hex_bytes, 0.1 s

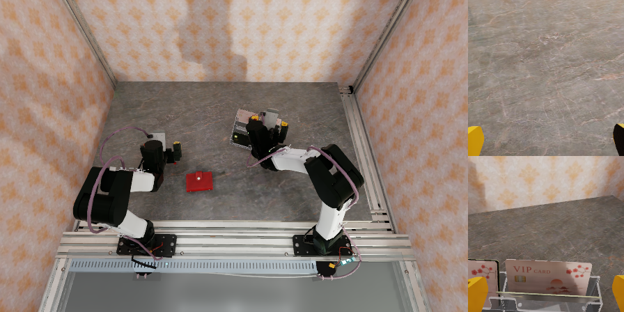R 138 801 601, 28 29 92, 96 -3 -29, 93. L -285 874 539, -8 47 88, 100 3 8, 93. Camera 938, 0 87 49, 100 0 0

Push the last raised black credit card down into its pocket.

7EA7FD8057F480280A00C800800800800800800000
